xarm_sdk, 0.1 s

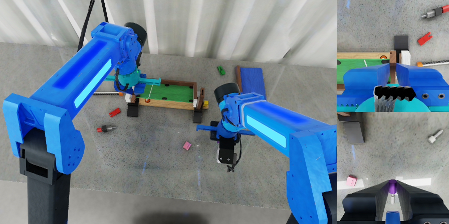R 339 -163 63, -1 1 -100, -9 -100 -1, 13. L 450 119 145, 1 -1 -100, 7 100 -1, 10. Camera 138 -2 750, 38 2 -92, 4 -100 0
right.set_servo_cartesian([338.8, -163.5, 63.3, -179.6, 0.5, -4.9])
right.set_gripper_position(131)
left.set_servo_cartesian([450.1, 118.8, 144.7, -179.6, 0.6, 176.1])
left.set_gripper_position(101)

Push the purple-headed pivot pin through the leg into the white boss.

right.set_servo_cartesian([350.9, -187.5, 90.0, -179.6, 0.5, -24.9])
right.set_gripper_position(0)
left.set_servo_cartesian([450.1, 118.7, 144.7, -179.7, 0.6, 176.1])
left.set_gripper_position(0)
